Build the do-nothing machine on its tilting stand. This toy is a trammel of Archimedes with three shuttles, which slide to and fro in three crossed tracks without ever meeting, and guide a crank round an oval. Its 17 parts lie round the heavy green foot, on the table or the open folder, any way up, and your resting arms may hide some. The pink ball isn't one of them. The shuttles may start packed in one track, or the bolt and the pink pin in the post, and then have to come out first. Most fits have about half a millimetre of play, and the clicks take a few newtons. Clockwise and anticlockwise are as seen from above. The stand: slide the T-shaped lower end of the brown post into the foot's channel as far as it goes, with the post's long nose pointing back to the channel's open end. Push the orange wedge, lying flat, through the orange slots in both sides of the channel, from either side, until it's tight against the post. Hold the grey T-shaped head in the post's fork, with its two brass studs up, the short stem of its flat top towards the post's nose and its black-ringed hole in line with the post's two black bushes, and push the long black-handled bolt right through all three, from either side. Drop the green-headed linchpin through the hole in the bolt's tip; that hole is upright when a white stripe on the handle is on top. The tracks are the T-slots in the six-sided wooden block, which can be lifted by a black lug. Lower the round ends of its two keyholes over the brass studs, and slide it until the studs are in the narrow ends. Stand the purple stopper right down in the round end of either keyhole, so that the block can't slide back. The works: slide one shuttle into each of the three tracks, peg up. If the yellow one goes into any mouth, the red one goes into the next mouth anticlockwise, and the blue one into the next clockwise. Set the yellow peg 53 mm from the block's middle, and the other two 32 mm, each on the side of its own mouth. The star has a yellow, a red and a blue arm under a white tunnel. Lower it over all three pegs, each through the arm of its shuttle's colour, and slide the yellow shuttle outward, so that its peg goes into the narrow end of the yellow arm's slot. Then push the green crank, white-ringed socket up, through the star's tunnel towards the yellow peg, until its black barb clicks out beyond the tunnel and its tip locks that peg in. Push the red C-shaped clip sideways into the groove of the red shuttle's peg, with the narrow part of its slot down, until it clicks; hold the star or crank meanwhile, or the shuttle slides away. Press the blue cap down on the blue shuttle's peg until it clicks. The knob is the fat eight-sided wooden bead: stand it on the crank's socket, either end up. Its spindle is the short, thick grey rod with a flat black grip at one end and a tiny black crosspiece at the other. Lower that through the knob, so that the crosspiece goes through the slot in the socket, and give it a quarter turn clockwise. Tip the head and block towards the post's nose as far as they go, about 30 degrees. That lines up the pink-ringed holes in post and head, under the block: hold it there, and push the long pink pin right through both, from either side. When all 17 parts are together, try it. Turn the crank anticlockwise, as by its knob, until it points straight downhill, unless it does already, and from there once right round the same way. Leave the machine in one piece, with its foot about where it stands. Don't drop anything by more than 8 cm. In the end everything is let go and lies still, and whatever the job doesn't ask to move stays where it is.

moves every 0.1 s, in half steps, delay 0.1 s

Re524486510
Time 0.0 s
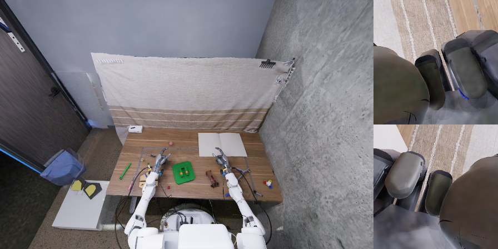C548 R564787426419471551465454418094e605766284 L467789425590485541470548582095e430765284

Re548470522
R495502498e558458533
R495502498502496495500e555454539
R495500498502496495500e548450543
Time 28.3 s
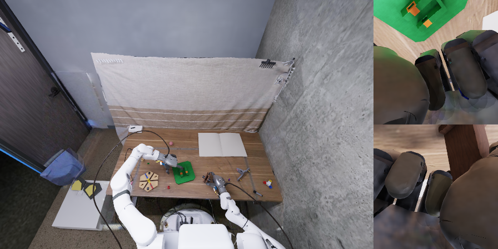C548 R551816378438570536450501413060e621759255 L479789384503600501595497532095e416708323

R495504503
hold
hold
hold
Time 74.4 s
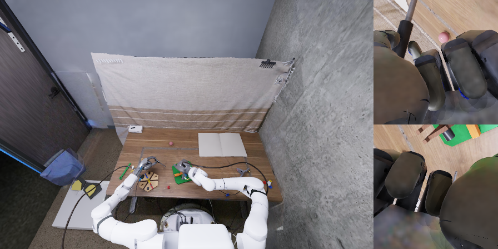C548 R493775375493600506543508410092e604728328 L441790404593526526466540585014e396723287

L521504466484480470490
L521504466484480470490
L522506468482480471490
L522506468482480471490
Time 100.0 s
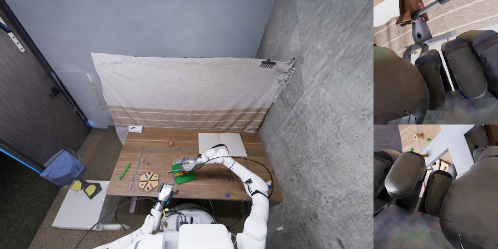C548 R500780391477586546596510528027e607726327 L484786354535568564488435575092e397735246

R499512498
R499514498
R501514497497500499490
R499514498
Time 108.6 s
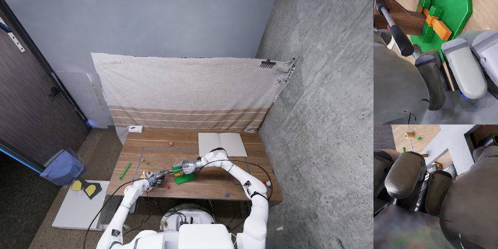C548 R500791390477585547595510528027e606730326 L469797383599508515487590541014e405750263

L500498500500500500489
L500498500500500500489
L500498500500500500489
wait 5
R500500500497502499490
hold
hold
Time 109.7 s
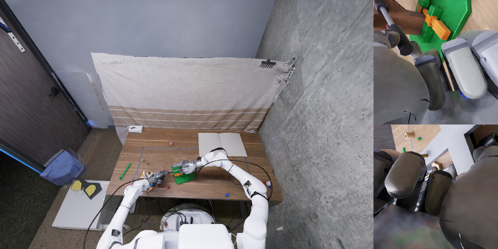C548 R500791390477586546595510528027e606730326 L469797383599508515487590541014e405750263

hold
hold
L503498501499500503490
L503496501498498505490
L505496502
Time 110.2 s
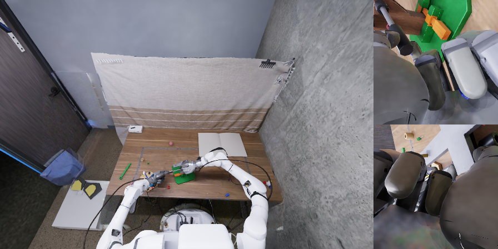C548 R500791390477586546596510528027e606730326 L469797383598510515485590540014e405750263

L505496502498500505490
L508498502
L509500504
L511502503
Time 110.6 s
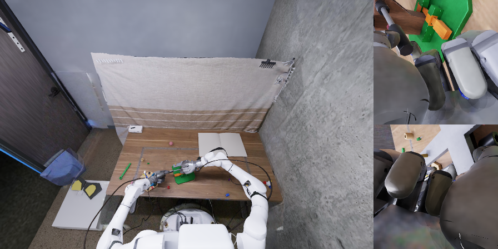C548 R500791390478586546596510528027e606730326 L470796383598512515483590539014e405750264

L513502502
L510502502
L505502502
L504502500
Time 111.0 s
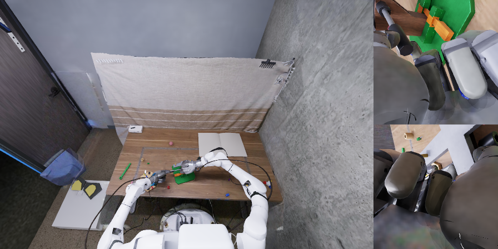C548 R500791390478586546596510528027e606730326 L471796384598512515483590540014e406750265

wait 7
L500502500499500498490
L502502499496500497490
L504502500
L508500502
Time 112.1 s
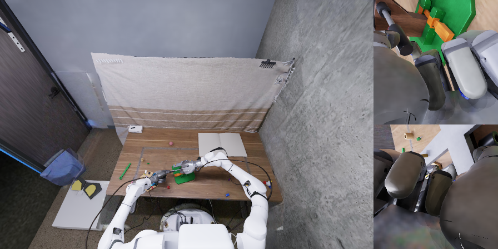C548 R500791390478586546596510528027e606730326 L472796384598511515484591538014e406751265

L510500502
L510500502
L511500503
L511500503
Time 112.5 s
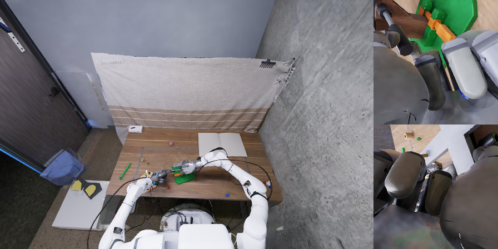C548 R500791390478586546596510528027e606730326 L474797385598511515484591538014e407751266

L505500502
hold
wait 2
R500498500500500500519
R500498500500500500519
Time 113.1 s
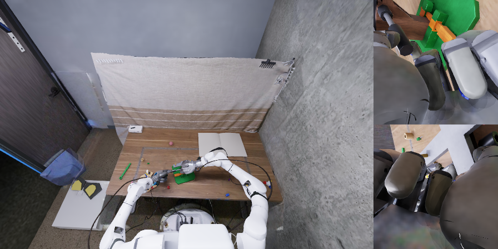C548 R500791390478586546596510528027e606730326 L474797385598511515484591538014e407752266

R500500500500500500517
hold
hold
hold
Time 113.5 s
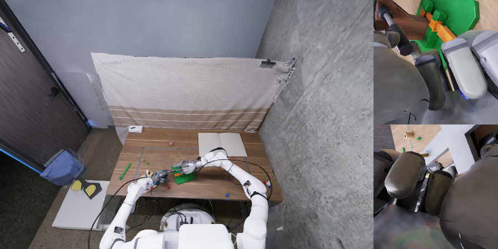C548 R500791390478586546596510528041e606730326 L475797385598511515484591538014e407752266

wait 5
L504500503505500502490
L508500502511500503490
L512500501512500505490
L512500501512500505490
L513500502514500504490
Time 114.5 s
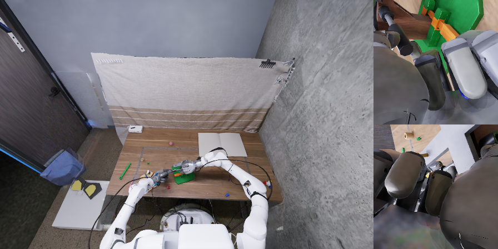C548 R500791390478586546596510528041e606730326 L476796385598513516482588545014e408753264

L513500502514500504490
L509500500506500503490
L504500498
hold
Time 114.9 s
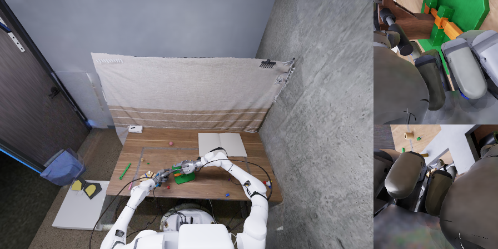C548 R500791390478586546596510528041e606730326 L478796386598514516480585549014e408753263

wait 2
L505500502506500503490
L508500502511500503490
L513502502514502504490
L514502501514502504490
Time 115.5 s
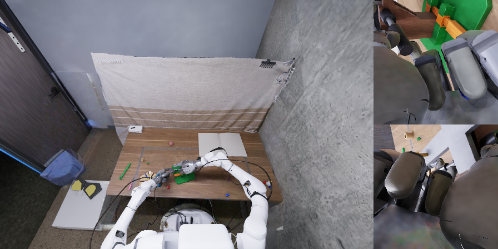C548 R500791390478586546596510528041e606730326 L479796386597515517478581554014e409754262

L515502503514500504490
L518502504514500501490
L519502501513500502490
L521502500512500501490
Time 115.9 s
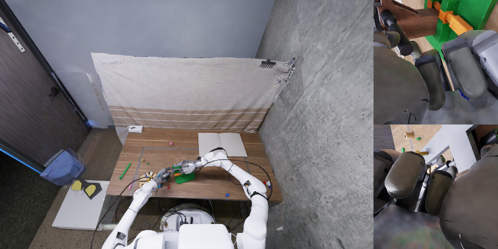C548 R500791390478586546596510528041e606730326 L480796387597516519476575562013e410755260

L520502499507500501490
L515502499505500502490
L513500500
L509500500
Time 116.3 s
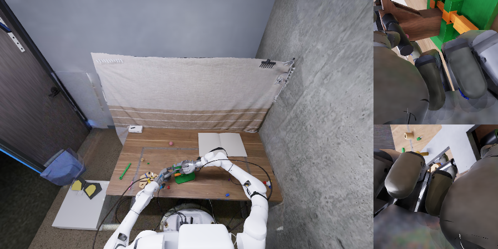C548 R500791390478586546596510528041e606730326 L483796388597516520475572565013e411757260

L509500500
L510500502
L507500501
L504500500
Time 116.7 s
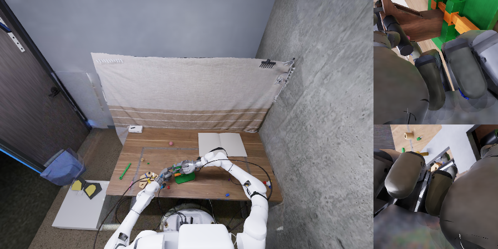C548 R500791390478586546596510528041e606730326 L484796388597516520475572565013e412757260

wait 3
L502500499500502500519
L502500499500502500519
L502500499500500500514
L496502500
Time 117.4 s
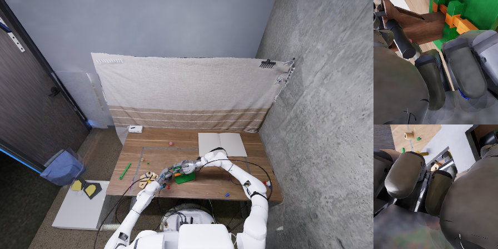C548 R500791390478586546596510528041e606730326 L485796388597516519475571565027e412757260

hold
hold
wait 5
R504480491 L478498498
R510462481 L458494493
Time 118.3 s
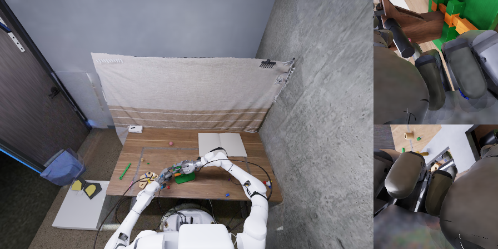C548 R500790389478586545596510527041e607730325 L483796387597516519475572565027e411756259

R517458482497502504540 L444498496503502505529
R523464488494506506540 L441504500503502510529
R533482494487512509532 L434514508506504520515
R539494497482516512515 L431518514510508527500
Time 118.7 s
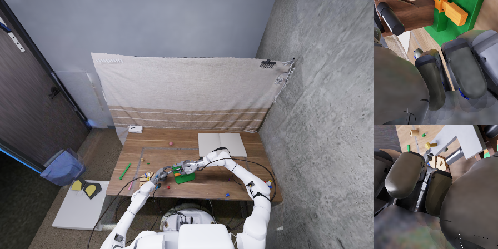C548 R503782386475587541596516524086e611729323 L472797387596522518472568568055e407752258

R530504502486514508507 L454514511508506519500
R531506504486514508500 L455514513508504519500
R532502496480516513500 L447520515509508525500
R533504503483514511500 L451518515507506521500e483474518
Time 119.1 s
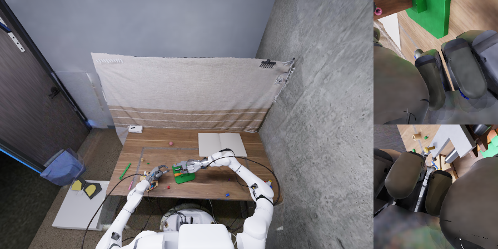C548 R509782385471590533596526511092e615730320 L461800390592537515465558573055e404748260

R534506504483516511500 L451516515507506521500
R533500498480518513500 L444522514510508527500
R533504503484514508500 L450518513507506521500
R535506502482514509500 L450518513507506521500
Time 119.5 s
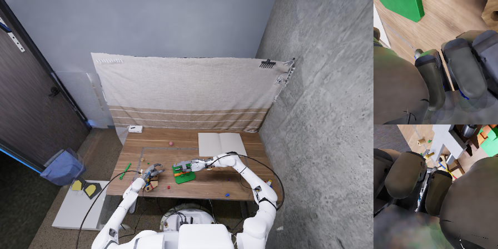C548 R515782386467591526594534498092e619731316 L451803393586549514460548578055e401744264

R535502497478516514500 L443522517510508527500
R532506501484514508500 L451518515507506521500
R535508502484516508500 L452518512507506521500
R535502497480518513500 L444522514510508527500
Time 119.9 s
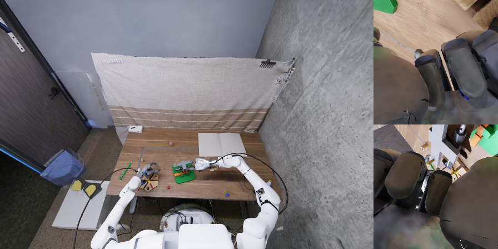C548 R519781385461591517590541485092e622732312 L441806396577562514457536583055e400742266

R535508502482514509500 L450520513507506521500
R534510500482514509500 L451518515506506520500
R532502496478516514500 L443520517509508525500
R534506500484514508500 L448518514507504521500
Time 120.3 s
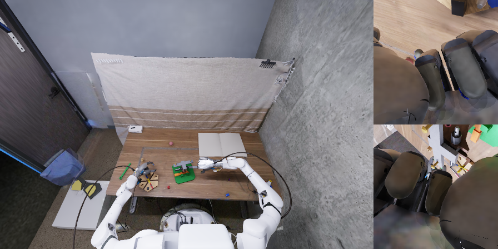C548 R525781385454588509583547469092e625733308 L430810399567573514456523587055e400741269

R536510499484514508500 L448518514507504521500
R535502497480518513500 L443520517510508527500
R532508501482514509500 L449516516509506520500
R536510499482514509500 L450516517509504520500
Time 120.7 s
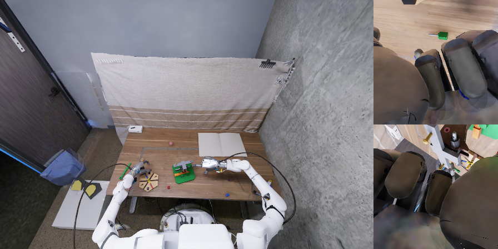C548 R531781385448586504576548456092e628733304 L419813402555582516457511590055e400741273

R534502496478516514500e520490478 L446522517509506525500
R532510496484514508500e517490482 L457516514508504519500
R535514497483514507500 L464512513506504515500
R529504496481514510500 L467514511506506515500
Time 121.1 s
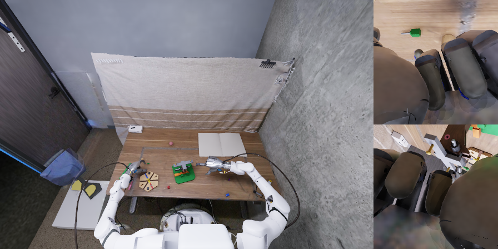C548 R536780384440580499566548443092e631732301 L410817404543588519460499592055e401741277

R532510496481514508500 L467514511505504513500
R528510494484512508500 L484508508504502507500
R527508495484512508500 L500502504
R525508496486512508500 L505502502
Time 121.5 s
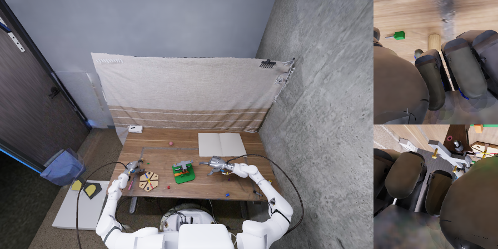C548 R541780384434575495557546432092e633731298 L406818406538590521462494592055e402741279

R520510496488508504500 L504502500
R518510495488506504500 L504502500
R516506496489508506500 L504502500
R519506497489508506500 L504502500
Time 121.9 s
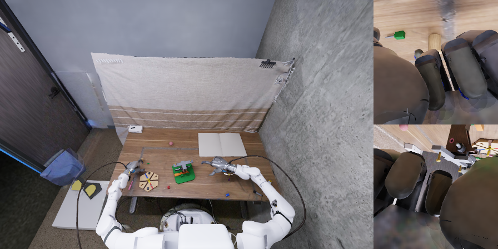C548 R545780384431572494551543425092e634731296 L406818406538590521462495592055e402741280

R517508493489508506500
R511506494493504504500
R504508495
R501504497
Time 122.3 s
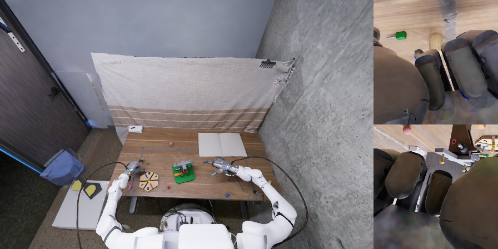C548 R547781384429570493547541422092e635731294 L406818406538590521462495592055e402741280

hold
hold
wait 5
L509506520500500500469
L515514542500500500469
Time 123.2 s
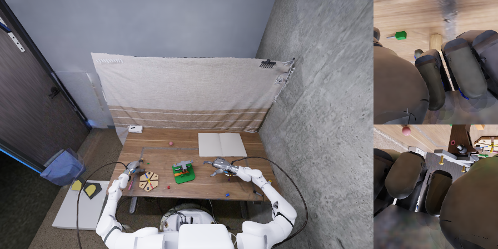C548 R547781384428570493547540422092e635731294 L406819407537590521462494592038e404742282

L523516551500502500488
L518512547
L509508534
L508512523
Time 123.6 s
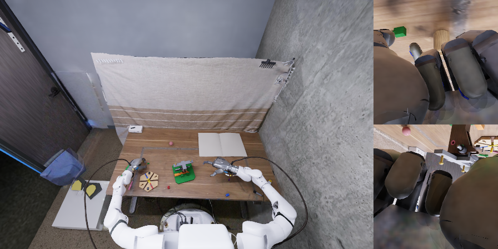C548 R547781384428569493547540422092e635731294 L411822415538590521463494593024e409745290

L507516517
L509516513
L505510509
L503510505
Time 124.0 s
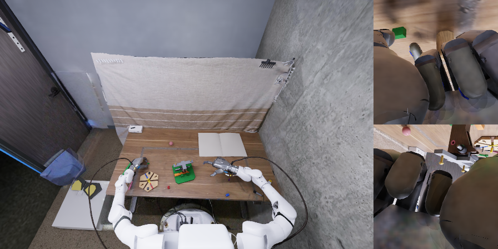C548 R547781384428569493547540422092e635731294 L412825418538590521463494593024e412745295

L504512503
L505514502
L503512501
L501510502
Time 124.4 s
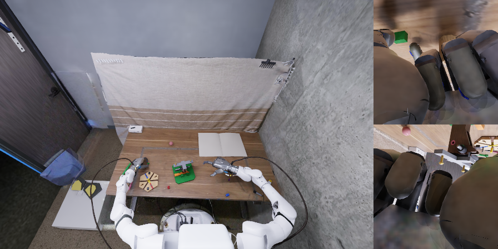C548 R547781384428569493547540422092e635731294 L413827418538590521463494593024e413746297

L501510502
L501506502
hold
hold
